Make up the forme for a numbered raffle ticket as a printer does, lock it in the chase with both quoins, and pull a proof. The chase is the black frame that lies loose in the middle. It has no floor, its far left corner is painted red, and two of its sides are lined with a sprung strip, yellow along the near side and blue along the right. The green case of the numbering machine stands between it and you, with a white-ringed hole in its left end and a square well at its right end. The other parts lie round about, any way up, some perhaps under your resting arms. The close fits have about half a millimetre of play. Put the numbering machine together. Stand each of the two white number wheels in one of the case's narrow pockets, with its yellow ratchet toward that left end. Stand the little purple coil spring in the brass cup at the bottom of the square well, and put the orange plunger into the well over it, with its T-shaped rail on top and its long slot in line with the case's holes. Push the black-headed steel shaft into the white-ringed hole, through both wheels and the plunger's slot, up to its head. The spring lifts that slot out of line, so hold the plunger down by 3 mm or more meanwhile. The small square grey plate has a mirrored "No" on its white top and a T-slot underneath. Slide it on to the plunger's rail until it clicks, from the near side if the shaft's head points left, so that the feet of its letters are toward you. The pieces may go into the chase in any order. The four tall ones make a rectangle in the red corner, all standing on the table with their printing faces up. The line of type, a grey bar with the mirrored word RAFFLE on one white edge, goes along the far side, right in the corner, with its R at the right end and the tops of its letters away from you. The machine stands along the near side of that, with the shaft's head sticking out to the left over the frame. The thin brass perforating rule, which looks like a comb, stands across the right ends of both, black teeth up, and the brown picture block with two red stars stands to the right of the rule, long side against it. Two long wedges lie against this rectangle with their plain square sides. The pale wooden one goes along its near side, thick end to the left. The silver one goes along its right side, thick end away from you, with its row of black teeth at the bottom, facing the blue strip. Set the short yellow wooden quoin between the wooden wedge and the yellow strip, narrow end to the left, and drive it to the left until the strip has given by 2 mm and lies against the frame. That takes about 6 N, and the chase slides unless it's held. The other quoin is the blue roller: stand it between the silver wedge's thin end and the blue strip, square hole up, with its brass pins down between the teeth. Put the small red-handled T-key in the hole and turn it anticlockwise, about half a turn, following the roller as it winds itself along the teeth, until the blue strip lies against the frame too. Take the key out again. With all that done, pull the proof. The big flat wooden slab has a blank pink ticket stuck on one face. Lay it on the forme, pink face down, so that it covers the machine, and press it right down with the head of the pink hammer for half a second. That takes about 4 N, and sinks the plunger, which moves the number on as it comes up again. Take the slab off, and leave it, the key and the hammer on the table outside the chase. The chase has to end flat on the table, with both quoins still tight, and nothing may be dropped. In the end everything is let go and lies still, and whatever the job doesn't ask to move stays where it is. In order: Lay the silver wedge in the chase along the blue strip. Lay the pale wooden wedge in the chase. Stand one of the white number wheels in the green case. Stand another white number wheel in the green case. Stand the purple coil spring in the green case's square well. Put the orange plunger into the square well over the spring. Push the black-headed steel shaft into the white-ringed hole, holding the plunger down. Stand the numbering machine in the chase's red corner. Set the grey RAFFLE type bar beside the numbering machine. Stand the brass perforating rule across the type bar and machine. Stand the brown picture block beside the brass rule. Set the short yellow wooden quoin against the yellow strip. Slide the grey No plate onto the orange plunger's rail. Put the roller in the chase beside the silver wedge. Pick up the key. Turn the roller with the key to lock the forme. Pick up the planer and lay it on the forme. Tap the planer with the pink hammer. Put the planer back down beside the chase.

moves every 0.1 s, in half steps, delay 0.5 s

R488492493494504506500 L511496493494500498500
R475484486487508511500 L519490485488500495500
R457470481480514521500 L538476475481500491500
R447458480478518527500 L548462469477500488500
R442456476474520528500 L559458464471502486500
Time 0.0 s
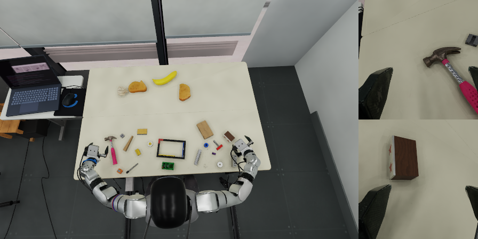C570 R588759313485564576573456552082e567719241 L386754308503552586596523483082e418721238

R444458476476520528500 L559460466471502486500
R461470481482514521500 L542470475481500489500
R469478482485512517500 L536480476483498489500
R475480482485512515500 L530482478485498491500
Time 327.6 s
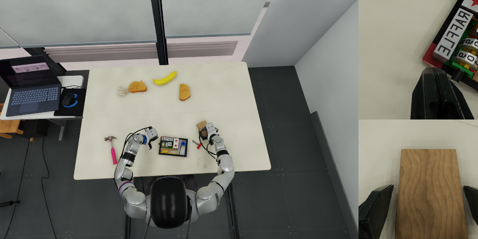C570 R540774336465564568590502544067e554717268 L469764320560574529544500410000e433721263

hold
hold
hold
hold
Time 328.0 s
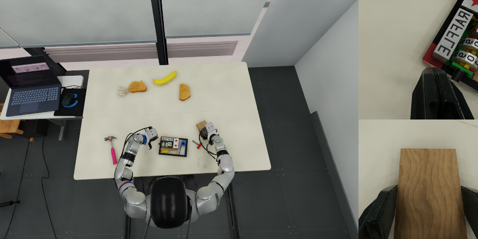C570 R540774337465564568590502545064e555716268 L469764320560574529544500410000e432721262

R500482500 L482500497502490500537
R500466500 L465500491502480500537
R469456490500488502490 L449498488504468496526
R439450482500476504490 L441494488504462494507
R445462484500480504490 L458492493502472496500
R439474480500476504490 L458488495504472496500
R430482475500470504490 L450494492504470496500
R439482478500472502490 L451498489502472496500
R436480475500468500490 L452492493504472496500
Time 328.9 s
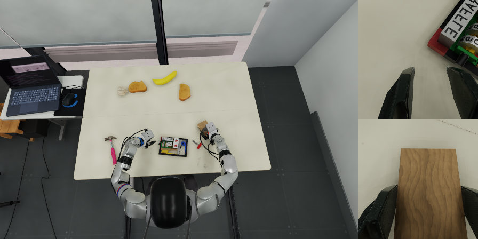C570 R538768335462565566587500550064e558713267 L460766318554574539557502418035e429722257

R430480471500466500490 L445492490504468496500
R440482476502470502490 L449496490502470496500
R436482473500470502490 L449494490504470496500
R430480471500466502490 L443496490504466498500
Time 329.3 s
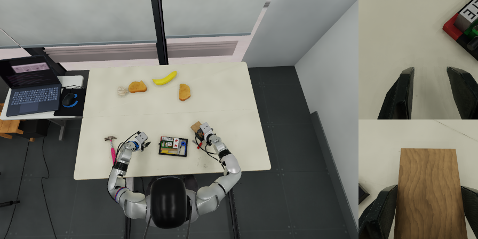C570 R528764331452565559578502562064e560710266 L452765316548573549570502429035e425723250

R434480475500470502490 L449496488502472498500
R432482471500468502490 L449494490502470498500
R426482469500464502490 L441496488504466498500
R434482473500468502490 L447498488502470498500
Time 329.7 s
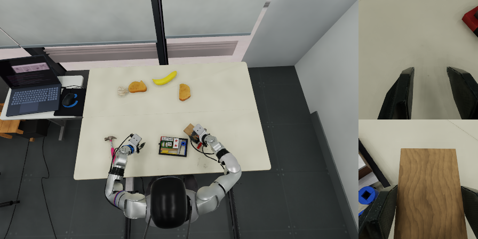C570 R518762327443566549566502575064e559709268 L444764315540571558581502442035e423724245

R434482471500468502490 L445496490504470498500
R430480469500466502490 L443496486504468496500
R434482471500470504490 L449500484502472496500
R434482471500468502490 L449496486502470496500
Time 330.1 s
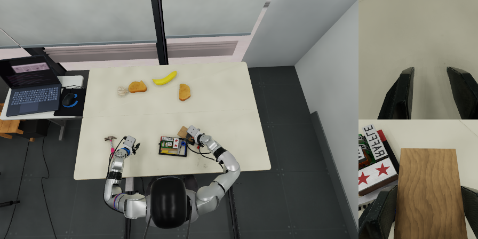C570 R507759322434566537550502586064e557708270 L434764313528570566591503458035e422725240

R430480469500466502490 L441500486502468498500
R436480473500470502490e471506516 L447502482500472498500
R449494478500476502490 L441502482502468498500e511514485
R455504483502480502490 L431504479502462498500e513516485
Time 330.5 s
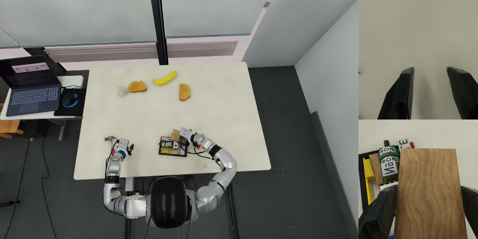C570 R496757317428565524533502594064e554707273 L425764312517568572597503475035e422726236

R469510490502486504490 L418504474502456498500
R480510495502492504490 L416502474500458502500
R492508499 L439504478500468500500
R490508495 L451508481500474500500
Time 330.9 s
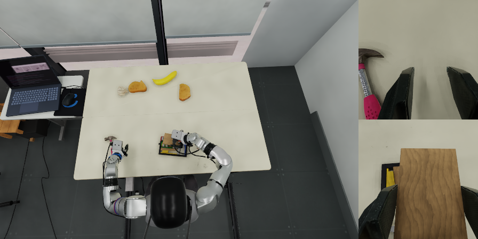C570 R486755312425566510516503599064e549708276 L417763310506566575600501492035e423727234

R490506495 L459512481500478500500
R490506495 L463512483498480500500
R490504495 L469510486498484500500
R490502497 L473510486498488500500
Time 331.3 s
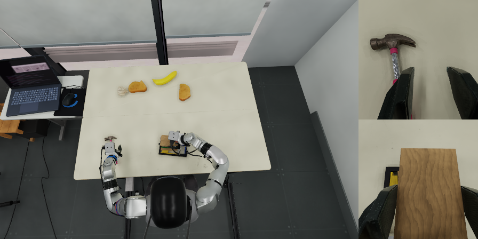C570 R484758312425566507511502599064e546710277 L405763308488564576599500515035e424729232

R490498495 L483508489498492500500
R488500495 L491510491
R490504495 L494516494
R490508495 L494520494
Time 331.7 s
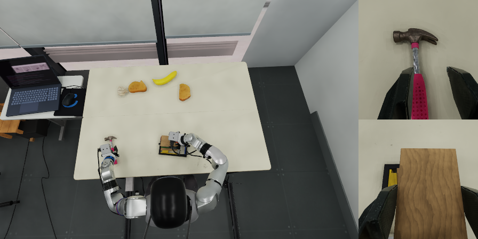C570 R484760312425566507511502599064e546711277 L399764306480564574596500526035e425730232

R490508495 L497522492
R488502495 L497516492
R490500495 L496510494
R492500493 L497506492
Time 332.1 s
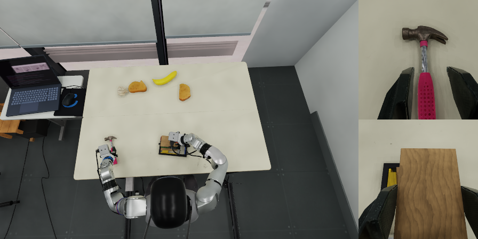C570 R484761312425566507511502599064e545712277 L397765306478564574595498530035e425730233

R492500493 L498504494
R492500493 L498504494
R494500496 L498504494
R494500496 L498504494
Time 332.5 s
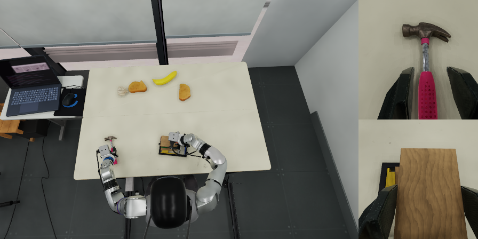C570 R483762312424565507511502599064e545713276 L397767306478564574595498530035e426730233

R496500498 L498502496
hold
hold
hold
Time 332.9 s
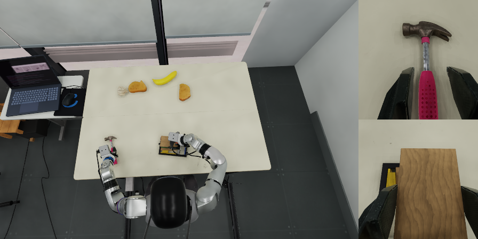C570 R483762311424565507510502599064e545713276 L397768306478564574595499530035e426730233

hold
R500498498
hold
R498498496
R502500498
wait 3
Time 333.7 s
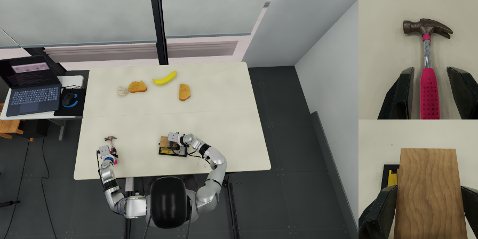C570 R482762311424564506509503600064e545713276 L396768305477564573595499530035e426730233

R504500502
hold
hold
R502500502500500498514 L495510510
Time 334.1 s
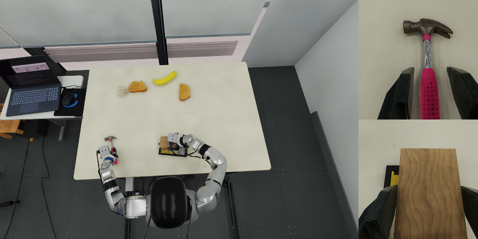C570 R482762310424564506509502600064e545713276 L396768305477564573595500530035e426730233

R502500502500500498514 L492518522
R500486502500500500510 L488530529
R498470502 L488536531
R500460500 L492534522
R498456500 L497528510
R498460498 L502518506
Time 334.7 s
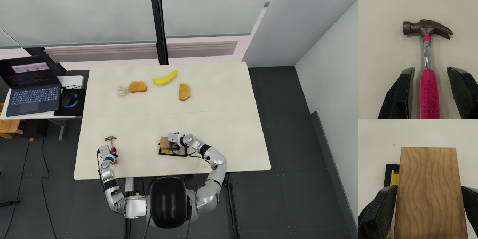C570 R482762310424565506510503599075e545713276 L396769307477564574595500530035e426730235

R498466500 L503512508
R496476500 L506508506
R498480500 L506508506
R500480500 L505508508
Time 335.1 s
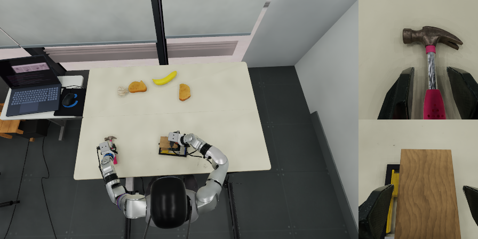C570 R484758311425566506510502599076e547710277 L393773311477564573595500530035e426729241

R504478502 L505508510
R502476502 L505508510
R504476502 L505508510
R500480500 L506508506500500498495
